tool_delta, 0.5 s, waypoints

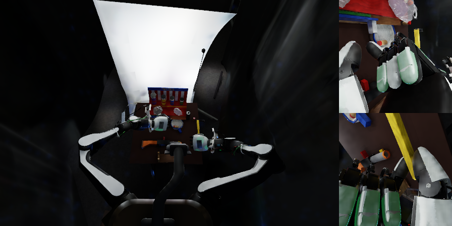R 197 1062 443, -2 99 -12, 100 1 -7, 10, tips 48 89 64, 47 55 69, 21 76 6, 35 74 -11, 48 72 -25. L -49 1044 601, 5 94 35, 100 -3 -7, 11, tips 31 -89 70, 31 -51 73, 20 -73 13, 36 -71 1, 49 -73 -16. Camera 1123, 1 84 54, 100 -1 0

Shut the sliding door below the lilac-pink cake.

R500500500500500500490t500500500i500500500 L505512511500516506489t500503499i500497499
